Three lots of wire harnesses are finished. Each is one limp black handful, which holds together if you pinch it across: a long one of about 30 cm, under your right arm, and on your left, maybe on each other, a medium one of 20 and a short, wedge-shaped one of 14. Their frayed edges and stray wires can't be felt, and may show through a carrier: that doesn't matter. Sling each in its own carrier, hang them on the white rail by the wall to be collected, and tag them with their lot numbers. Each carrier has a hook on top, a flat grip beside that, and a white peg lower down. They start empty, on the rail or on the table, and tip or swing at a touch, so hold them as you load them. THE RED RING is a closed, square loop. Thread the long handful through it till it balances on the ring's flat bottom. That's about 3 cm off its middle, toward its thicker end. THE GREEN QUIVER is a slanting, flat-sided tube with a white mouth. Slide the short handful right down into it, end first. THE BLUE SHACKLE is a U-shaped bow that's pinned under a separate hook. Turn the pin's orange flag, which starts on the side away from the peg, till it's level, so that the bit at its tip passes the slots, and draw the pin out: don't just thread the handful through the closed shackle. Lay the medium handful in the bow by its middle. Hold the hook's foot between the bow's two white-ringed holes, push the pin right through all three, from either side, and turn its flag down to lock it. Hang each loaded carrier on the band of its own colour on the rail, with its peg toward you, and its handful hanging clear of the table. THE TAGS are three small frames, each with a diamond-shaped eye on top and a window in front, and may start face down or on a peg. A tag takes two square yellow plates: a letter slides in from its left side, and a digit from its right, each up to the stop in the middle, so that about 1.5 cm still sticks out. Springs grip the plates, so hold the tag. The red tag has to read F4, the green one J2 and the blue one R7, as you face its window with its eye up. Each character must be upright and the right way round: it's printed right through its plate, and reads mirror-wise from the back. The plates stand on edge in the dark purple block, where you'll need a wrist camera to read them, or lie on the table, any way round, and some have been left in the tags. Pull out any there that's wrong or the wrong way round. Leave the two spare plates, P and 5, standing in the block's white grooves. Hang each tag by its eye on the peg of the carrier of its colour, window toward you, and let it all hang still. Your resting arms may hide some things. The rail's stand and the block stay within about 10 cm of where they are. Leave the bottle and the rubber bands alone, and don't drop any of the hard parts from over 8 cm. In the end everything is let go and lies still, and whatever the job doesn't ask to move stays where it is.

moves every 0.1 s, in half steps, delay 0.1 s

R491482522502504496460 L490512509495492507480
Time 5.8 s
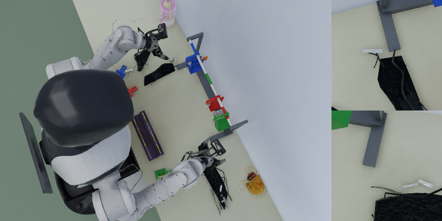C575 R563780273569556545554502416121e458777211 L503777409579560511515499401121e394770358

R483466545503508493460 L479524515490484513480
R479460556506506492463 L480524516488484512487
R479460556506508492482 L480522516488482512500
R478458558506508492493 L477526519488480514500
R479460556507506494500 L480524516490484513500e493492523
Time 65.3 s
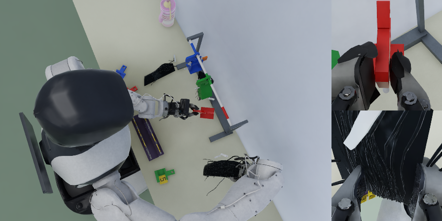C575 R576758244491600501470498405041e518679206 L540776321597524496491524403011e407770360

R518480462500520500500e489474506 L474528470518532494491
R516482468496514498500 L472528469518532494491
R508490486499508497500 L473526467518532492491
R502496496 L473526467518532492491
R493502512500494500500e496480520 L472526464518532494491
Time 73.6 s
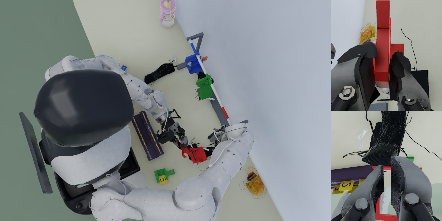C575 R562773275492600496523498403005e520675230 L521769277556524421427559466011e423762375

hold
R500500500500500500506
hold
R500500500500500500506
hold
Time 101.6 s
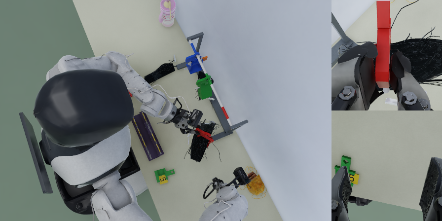C575 R562776232508598520554513417069e504664195 L538756294581545462457502410011e438756374

R482522506518474488500 L515502521500466500491
R482524506518472488500 L517502522500466500491
R484524506519472486500 L518502525500466500491e513516458
R484522508518474488500 L518500525500468500491e510520450
R484522506518474488500 L519504523497466501491
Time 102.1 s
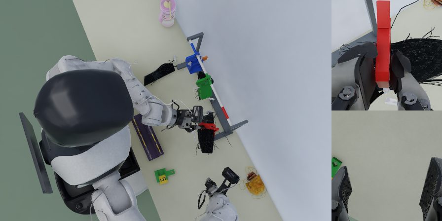C575 R559782235513591538576516437069e501670186 L543756302589545490488503401011e442758366

R484522506519474486500 L520504526500464500491
R484524506521474487500 L520502526500466500491e510516435
R486522507520472489500 L520500524500468500491e502522423
R487524505518474488500 L526508522497470501491
R487524505519474486500 L533506520499474502491
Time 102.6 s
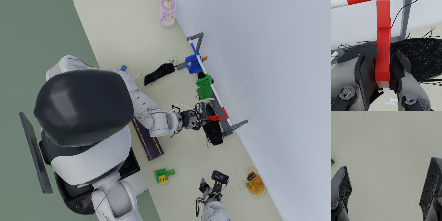C575 R556788237510582556592514462069e500679178 L549756309588544518519502402011e445761352

R487522505518476488500 L539498516502480501491e511500433
R491518505515480489500 L539492510500486500491e503504430
R493514506512484492500 L530502506497490501491
R498506506506494496500 L517504507
R498508506507490494500 L505500504e485508463
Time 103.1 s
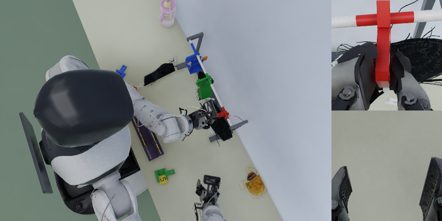C575 R553793239506574567598509482069e498691172 L558757312584545530533502405011e448761339

R493512506513482490500 L502498501e479512457
R492514503512484492500 L497504497
R497508503506492496500
R498506504506492496500
R496508505509488493500 Le490504478
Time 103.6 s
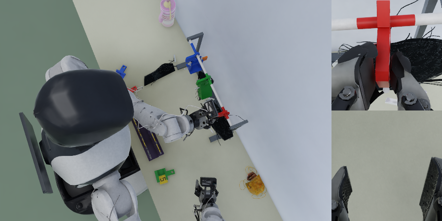C575 R551795240501568573600503495069e498697170 L558757312584545530533502406011e446762334

R494512504509488493500 Le488504476
R492514503509488493500e517506511
R496508500506492496500e515500511
R496504498
hold
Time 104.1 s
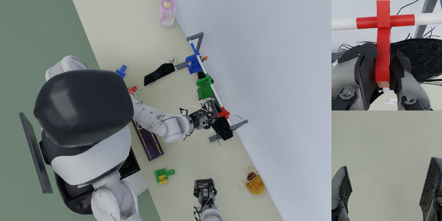C575 R550797241498563577600499504069e500700171 L558757312584545530533502406011e445763332

hold
hold
hold
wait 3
L507504503
L517508507497500501491
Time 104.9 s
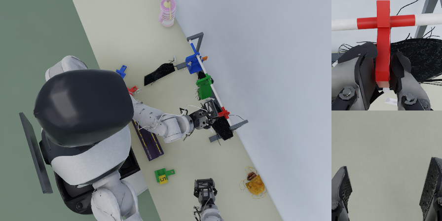C575 R550797241498563577600498504069e500700171 L558756312584544530533502406011e444763332

L513512505
L505512504
L500514500
L500516500
L500518500
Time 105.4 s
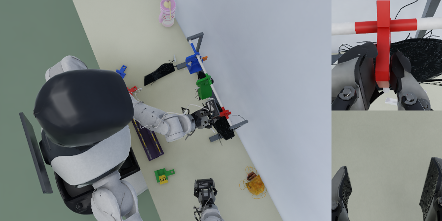C575 R550797241498563577600498504069e500700171 L560758313584545530533501406011e444763332

L500516500
L497518501
L497518501
L500514500
L500510500
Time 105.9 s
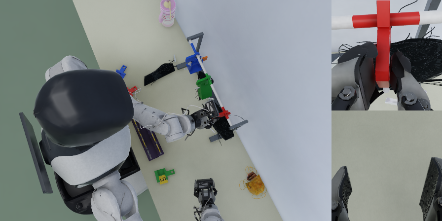C575 R550797241498563577600498504069e500700171 L560761313585544530533501406011e443763332

L498508499
L498508499
L498508499
L498508499
L498506499
L498506499
L498506499
L498506499
L498506499
L498504499
L498504499
L498506499499500502525
L498506499499500502525
L500504500500500500519
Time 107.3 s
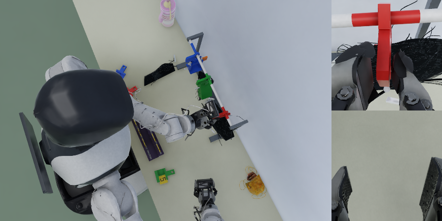C575 R550797241498563577600498504069e500700171 L560761313584545530533501406023e443763332

hold
hold
hold
hold
L477488493
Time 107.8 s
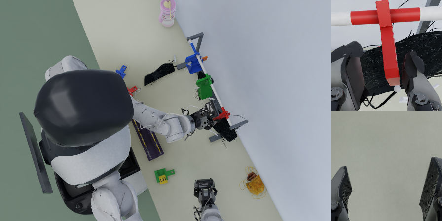C575 R550797241498563577600498504069e500700171 L560762313584545530533501406034e443764332

L453476483
L446470490498502499537
L448476506496504500537
L456484538493504501524e454522507
L463488556491506501506e451522514
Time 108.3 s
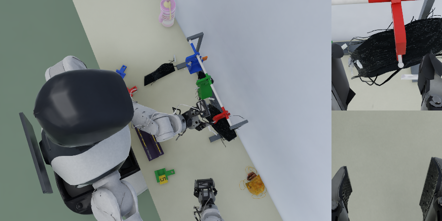C575 R550797241498563577600498504069e500700171 L549757313584546528532500405067e438767334

L471496555491504501500
L473496558493502501500
L474494563493504501500
L474494572493504501500
L473494571495502502500e468508519
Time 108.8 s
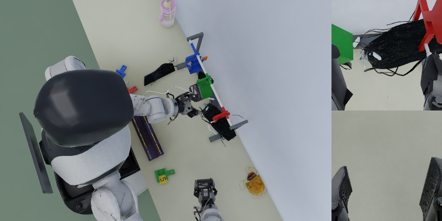C575 R550797241498563577600498504069e500700171 L542757327584550520527493404070e428770340

L472494573496500505500e472508510
L471498568496500505500
L474496574498498506500
L472496573500496506500
L474494572500496504500
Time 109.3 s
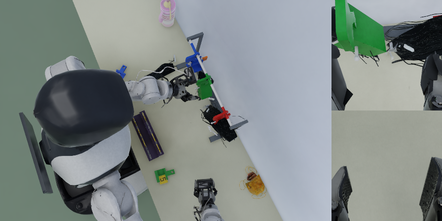C575 R550797241498563577600498504069e500700171 L535757345582555518527491404070e422772346

L475496570500496506500
L474496574501494509500e497498512
L474494572503494508500e500498511
L476494568501492507500
L473494569503492508500
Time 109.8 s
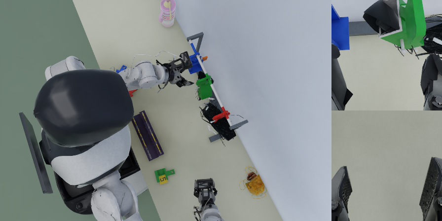C575 R550797241498563577600498504069e500700171 L528757362576561521531494405070e420771351

L477492564504494506500
L487494542
L488494534501498503500
L486496533500498504500
L487494536503496503500
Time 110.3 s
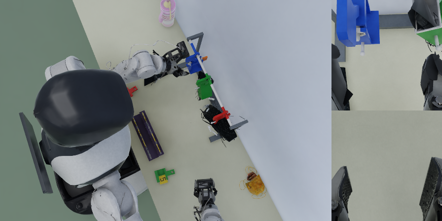C575 R550797241498563577600498504069e500700171 L524757374572565524535497406070e419770357

L490496528503498503500e479464602
L493496523503498503500e484466584
L494494524506498502500
L496496514
L496498514501500503500
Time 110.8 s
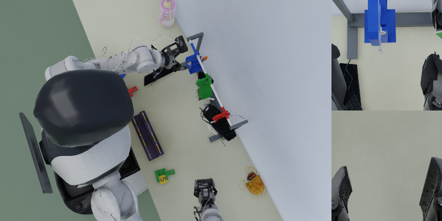C575 R550797241498563577600498504069e500700171 L521756380570566527537499407070e416765372

L496498516e493482532
L496498516
L498498510
Le500494511
Le502494510
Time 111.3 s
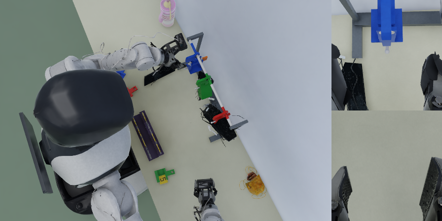C575 R550797241498563577600498504069e500700171 L520756383569567527537499407070e414762377

hold
hold
hold
hold
hold
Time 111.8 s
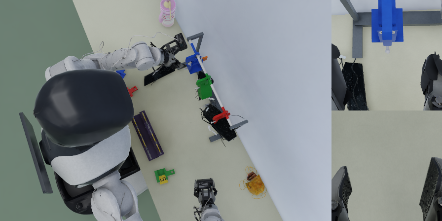C575 R550797241498563577600498504069e500700171 L520756383569567527537500407070e414762378

hold
hold
L519508506499498502464
L540516514500498504464
L540520514499500502476
L530520512500500500494e507486520
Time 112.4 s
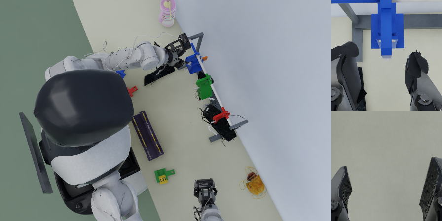C575 R550797241498563577600498504069e500700171 L525758385568568528537500407038e417761378

L522524509e501484524
L521522513
L513514505
L504506502
L501500498500502500466
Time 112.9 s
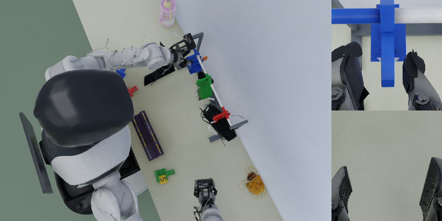C575 R550797241498563577600498504069e500700171 L530763387568568528538500407035e419759380

L499500497500502500466
L498500499500500500479
L499500502500500500491
L500500500500500500491
L500500500500500500491
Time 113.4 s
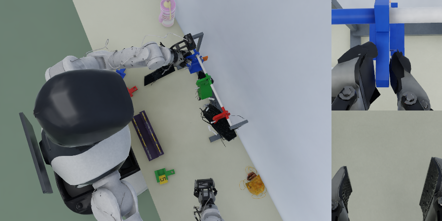C575 R550797241498563577600498504069e500700171 L530763387568568527537500407011e419759380

L502496501
L502492501
L504488502e504480526
L506486502e505476530
L505480504
L502476501
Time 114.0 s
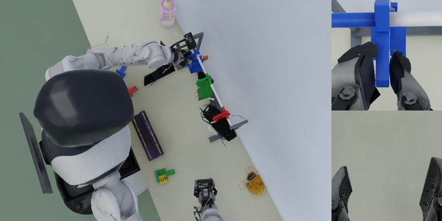C575 R550797241498563577600498504069e500700171 L530761387568568527537500407011e419756384

L502472501
L500470500e504470532
L500480500e501474529
L503488503
L503496499
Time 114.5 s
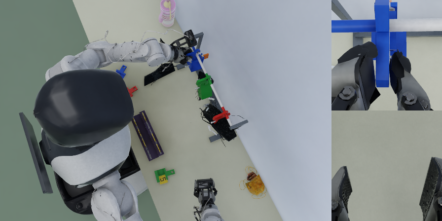C575 R550797241498563577600498504069e500700171 L530757387568568527537500407011e420752388

L503496499
hold
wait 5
R488504528506500502500 L493498497
R477506555510498502500 L485496494
R465510568512494503500 L481496494
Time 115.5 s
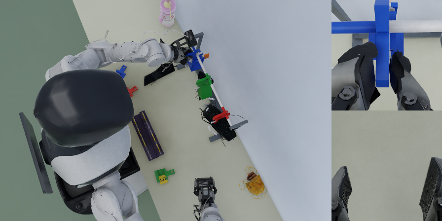C575 R549797244498561579600498504069e501700172 L530756386568568527537500407011e420752389

R476508542507496503500 L488498497e487474527
R477508540507496503500 L479500493e477470534
R475508555512496503500 L467500491
R465508568513494505500 L461502484
R475508539507496503500 L474506489
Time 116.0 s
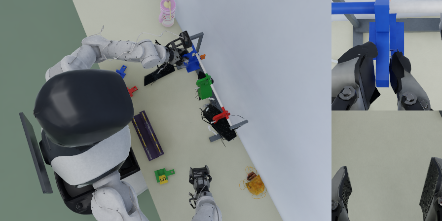C575 R544798259494553585600499507069e507701178 L524755384568568527537500407011e415748393

R477508540507496503500 L477508493499506502491e470486516
R474510556510498502500 L473512493500510500491e458482517
R467510569512496503500 L469514496502512501491
R474508541507496503500 L480512496501508503491
R475508539507496503500 L486514498500512500491
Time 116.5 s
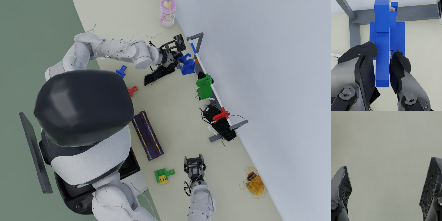C575 R538800272491545589600500510069e514705185 L518757382570568522531500405011e406746395

R475506555512496503500 L486516496500522500491
R468508567512494503500 L482524501501524503491e448480511
R479508539506498502500 L490516504502514501491e468480510
R479508541507498503500 L487518505502514501491
R475508555512496503500 L485520500500522500491
